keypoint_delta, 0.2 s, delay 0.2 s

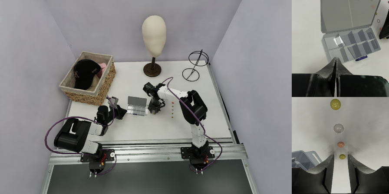R 54 931 453, 3 100 9, 91 1 -41, 25. L -141 905 449, 60 32 74, 79 -39 -47, 0. Camera 945, 0 85 53, 100 0 0

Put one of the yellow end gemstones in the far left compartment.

R501505499524501488479500508 L497506497496513499495513497
